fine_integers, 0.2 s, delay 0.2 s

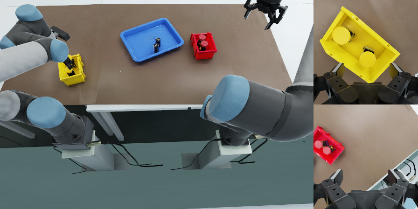R 332 -423 335, 2 -1 -100, -69 -72 0, 85. L 308 454 125, 0 0 -100, -57 -82 0, 85. Camera -297 -1 865, 44 -1 -90, -2 -100 0
33187,-42310,33534,29120,-11694,297,8492,30835,45388,12539,29962,-9315,27,8499

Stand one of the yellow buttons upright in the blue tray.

33182,-42308,33522,29120,-11695,292,8492,30722,45291,10265,30081,-8927,15,5200
